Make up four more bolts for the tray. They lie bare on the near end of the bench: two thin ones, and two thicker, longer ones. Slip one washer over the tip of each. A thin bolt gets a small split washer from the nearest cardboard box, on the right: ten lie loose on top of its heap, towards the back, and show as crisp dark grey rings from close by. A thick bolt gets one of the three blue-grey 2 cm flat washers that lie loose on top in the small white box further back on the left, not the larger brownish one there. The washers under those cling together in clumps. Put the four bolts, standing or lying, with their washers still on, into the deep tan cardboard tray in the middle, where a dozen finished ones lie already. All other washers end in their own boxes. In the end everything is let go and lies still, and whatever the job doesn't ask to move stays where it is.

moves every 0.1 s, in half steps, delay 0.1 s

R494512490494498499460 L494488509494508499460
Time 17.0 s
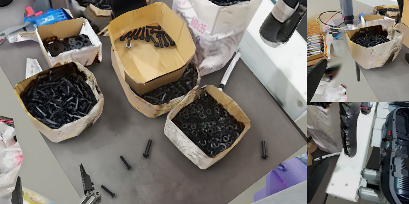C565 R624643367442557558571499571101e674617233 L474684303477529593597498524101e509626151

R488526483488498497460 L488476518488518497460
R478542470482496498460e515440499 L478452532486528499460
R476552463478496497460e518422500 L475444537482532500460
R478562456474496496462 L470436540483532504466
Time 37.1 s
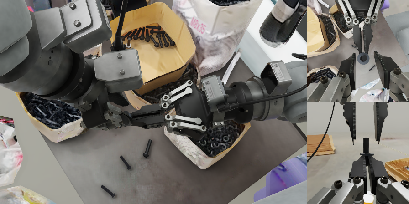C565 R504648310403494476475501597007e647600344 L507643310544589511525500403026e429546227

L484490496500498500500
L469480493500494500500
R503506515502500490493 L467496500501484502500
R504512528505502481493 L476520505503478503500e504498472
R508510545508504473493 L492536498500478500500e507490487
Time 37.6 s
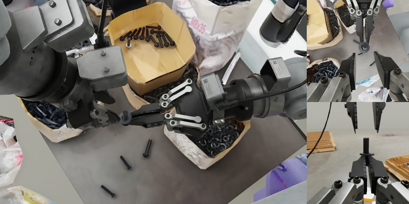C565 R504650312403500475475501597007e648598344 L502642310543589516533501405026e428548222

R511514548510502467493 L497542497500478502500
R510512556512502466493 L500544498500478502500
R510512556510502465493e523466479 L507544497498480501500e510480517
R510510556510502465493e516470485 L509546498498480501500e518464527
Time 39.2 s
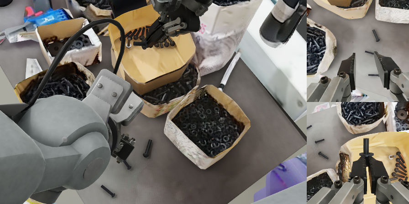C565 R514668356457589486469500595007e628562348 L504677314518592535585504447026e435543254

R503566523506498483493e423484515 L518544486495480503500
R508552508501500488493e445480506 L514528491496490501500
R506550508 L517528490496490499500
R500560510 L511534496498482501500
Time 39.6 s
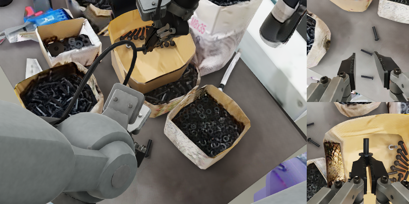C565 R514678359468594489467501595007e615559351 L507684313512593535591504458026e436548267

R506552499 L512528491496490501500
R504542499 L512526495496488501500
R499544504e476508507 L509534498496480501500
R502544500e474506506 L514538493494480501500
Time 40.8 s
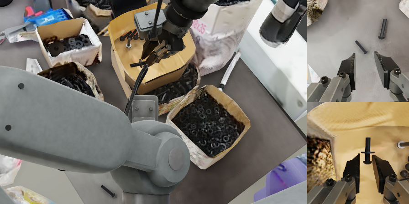C565 R515690360469594489468501595020e609562353 L510700311496597525600504502026e442570290

R502430500 L503506505496482499500e484538496
R500442502 L501504502496486499500e479542491
R507442497502502499500 L504506499495486497500
R516438492505504497500 L502506500495484497500
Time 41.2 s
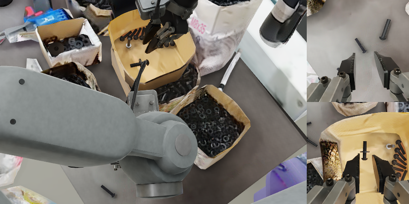C565 R515677360469594489468500595020e611553349 L511701311494598520599504513026e440577291

R512442491505502497500e504440464 L500506502496486499500e482540490
R530468476505502495500e505440462 L499504504496486499500e478550487
R555486468508504492500 L506506499495484497500
R565494458508506492500 L504506501495486497500
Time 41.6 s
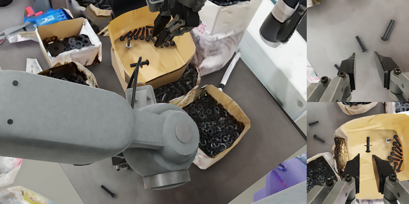C565 R520667357472596494471498596020e614543342 L511702310493598516597503523026e437584289

R561500459506504493500e522458460 L500506502497486497500e483542486
R563510457504502493500e510454459 L498506501497484497500e480548481
R566514464506500491500 L502508499495484497500
R564524466506500493500 L501506502495486497500
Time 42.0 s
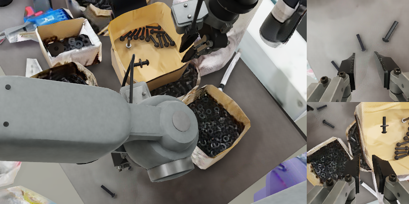C565 R532668349477597499473495596020e619536335 L511704310493599512594502533026e435590287

R563532470503500495500e511484480 L501504502495486497500e491528488
R563536470501500494500e500482482 L500504502495484497500e489532485
R556540478501496496500 L502506500495484495500
R545540482500492498500 L500506502497488497500
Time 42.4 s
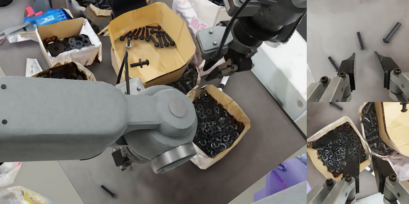C565 R544674344480598501472493596020e621533332 L511705310495600507590502543026e434595285

R538536488499494498500 L498504501497490497500
R529530488499494498500e495502505 L498504501497490497500
R522522493e493500503 L498502501498492500500
R518518494496490501500 L500502502499492498500
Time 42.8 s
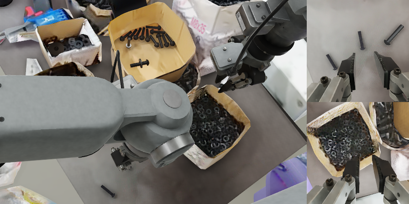C565 R551680342481598500467493594020e622535333 L511705310496600504587501549026e433597284

R515516495493486504500 L500504500499492498500e493520488
R515514499493488504500 L498504501499492498500e493522488
R512512501495490503500 L500504500497492497500
R510510500496494501500 L500502502497492497500
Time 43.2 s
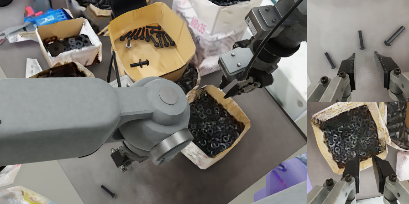C565 R553683340479598494458496591020e624536334 L511706310498600503585500553026e432600283

R508508500495492503500 L498502501498494500500
R506508499493490504500 L498502501499492498500
R508510500493490504500 L498504500499492498500
R508508502495492503500 L498504501499494498500
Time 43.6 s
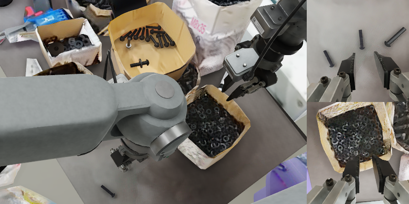C565 R555684340477597488451499587020e624538335 L511707310499600501582500558026e432601282

R505504503
hold
hold
hold
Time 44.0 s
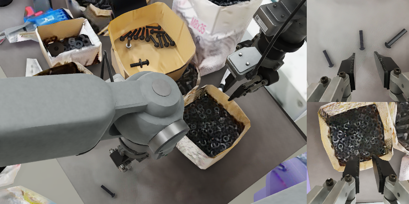C565 R555685340477596486449500586020e625539336 L511707310500600500581500559026e431601281

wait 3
R484504490499510504500
R466506480496520507500
R451508462494524509500
R442510458495526511500
R456508461496518509500e514532518
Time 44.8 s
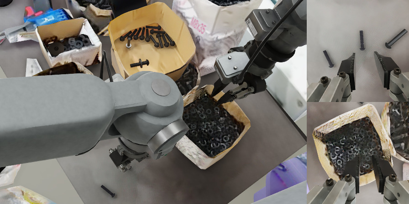C565 R548686337469595489463499593020e626543338 L511707310500600500581500559026e431601281

R479530475494514507500e515546524
R486546489496514509500
R494550490496514507500
R499532494497508503500
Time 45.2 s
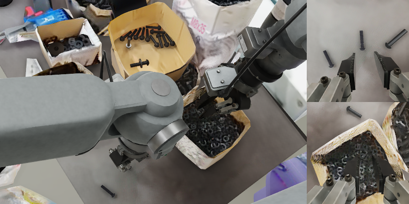C565 R542693333462592490474499597020e628551343 L511707310500600500581500559026e431601281

R501524496
R498524501
R498524500
R498520500
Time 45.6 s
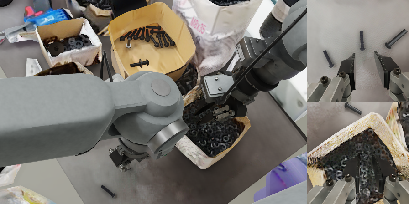C565 R543698332461592490476500597020e627556346 L511707310500600500581500559026e431601281

R500516500
R500512502
R498510501
R498510501
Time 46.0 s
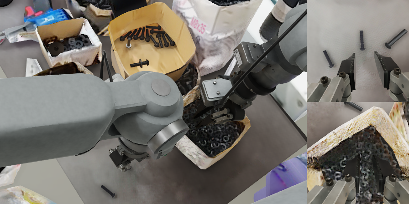C565 R543701332461592490476501597020e626558348 L511707310500600500581500559026e431601281

R498510500e503512505
R498510500e503514505
R498504501
hold
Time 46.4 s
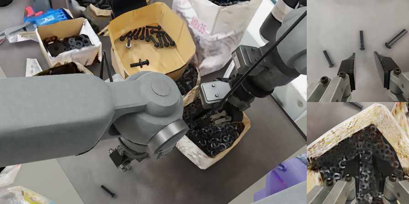C565 R543703332461592490476501597020e626561349 L511707310500600500581500559026e431601281

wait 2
R500508502 L495514505500502500500
R500516502 L489528510500504500500
R500520498 L486532507500504502500
R499516498 L488528505
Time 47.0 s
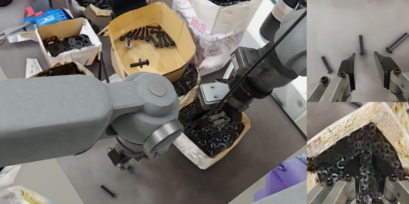C565 R543705332461592490476500597020e625562349 L510710312500600501582499557026e431602281

R498512500 L495520503
R498510500 L498516500
R498506500 L500510498
R502506500 L500508498
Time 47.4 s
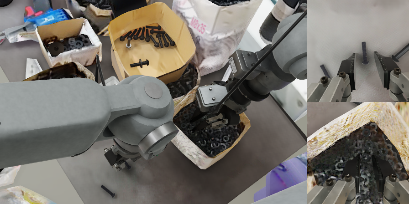C565 R542707332460591490476500597020e624564350 L509714312500600501582500557026e431604281

R502506499 L500506498
R502506499 L500506498
R504506499500500498479 L500506498500502500475
R504506499500500498479 L500506498500502500475
R506506501500500498487 L497504495498500501485
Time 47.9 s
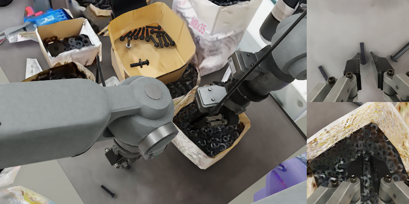C565 R542708332460591490476500597011e624564351 L509714313500600501582499557010e431604281

R504504499500500498490 L497502495
R504504499500500498490 L497502495
R504504499500500498490 L497502495
R504496499 L497496495
R504490499 L497488495
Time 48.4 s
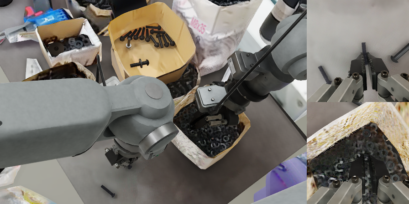C565 R542708332461591491476500597010e624564350 L509714313500600501582500557005e431604281

R502478499 L500478500
R500470498 L503468505
R499480498e519492490 L503476507
R499492498e513502497 L503488505
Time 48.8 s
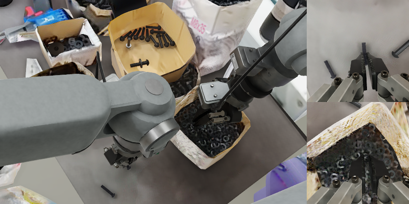C565 R543704333462592491476500597010e625561349 L509711312499600499582501557005e431602281

R497498495 L501494502
R497498495 L501496502
R499498496 L501496502
R499498496 L503496503
L503496503
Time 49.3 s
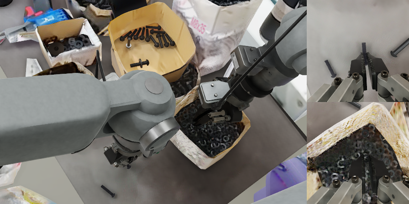C565 R542704332461592491476500597010e627561349 L509710312500600500582501557005e431602281

L501498502
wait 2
R500470500 L501486502506510499496
R500440500 L503472505512518501496
R497428503500500502490 L507460506516526502496
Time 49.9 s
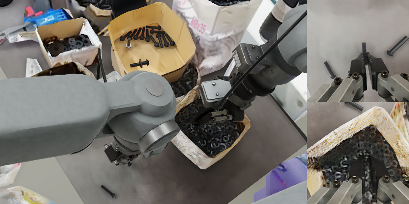C565 R543700332462592490476500597010e629559347 L509708313500600503585498553005e430600280

R498432501 L512454509518532500496
R500442502501502504490e545480465 L516452512521532499496
R500450500e547490468 L516454512521532499496
R500454498499500504490 L520456513521532499496
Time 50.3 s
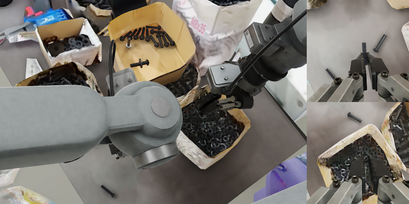C565 R542687332460591490477500597010e636552339 L512699316502598518594492532005e428594278

R498452501 L519458517521530499496
R500454502499500504490 L521458517519532498496
R500454500 L521458517519532496496
R502454500499502504490 L519458517521530497496
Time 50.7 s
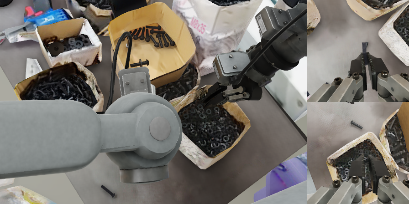C565 R542677331457590489476501597010e643549333 L517689321510594532599487507005e426588274

R500452502501500504490e539498466 L518458512519530496496
R500454502501500504490 L522456511520530494496
R498452501499500506490 L519456515522530495496
R500452500 L520456511520530494496
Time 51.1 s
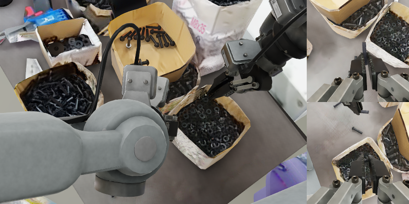C565 R542667331455588488476500597010e650548327 L522680325522588543597485481005e422584265

R501454502501502504490 L520456511520528494496
R500454502 L518456510522528493496
R500454498499500504490 L519458507520528492496
R500452500 L513464505521526490496
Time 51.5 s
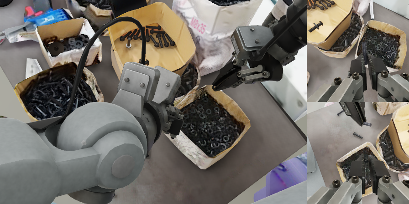C565 R542658331452587488476500597010e655547320 L527670327537578550589485457005e419583254

R501454504499502504490e514484466 L511468507521528490496
R495454503499502506490e511484470 L503478503519526490496
R493454503501502506490 L500480508521524489496
R484462500500500510490 L499488506520524486496
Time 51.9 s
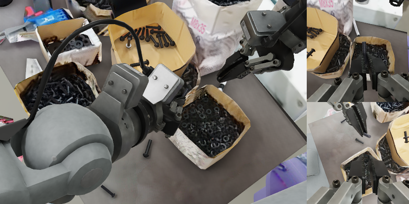C565 R542648330449585487476501597010e659545314 L531662328554566552576488436005e416584241

R476470496497500514490 L497492503520524486496
R472482496497500514490 L492496506520522484496
R474492496497500512490e500506508 L495498505519522482496
R478500497498500510490e497506512 L492500506519520482496
